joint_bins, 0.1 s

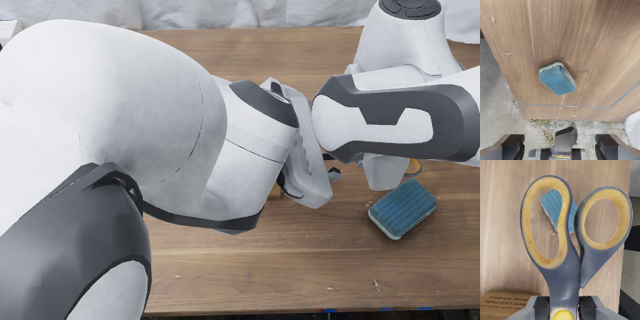R joints 38 -2 -28 -139 -1 138 141, 476 -167 225, 0 0 -100, -100 -7 0, 22. L joints -14 13 -19 -128 -85 144 -9, 471 -116 221, 6 -79 -61, 100 8 0, 55. Camera 11 43 874, 57 -2 -82, -4 -100 0

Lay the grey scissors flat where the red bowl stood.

128 128 128 128 128 128 128 40 128 128 128 128 128 128 128 180
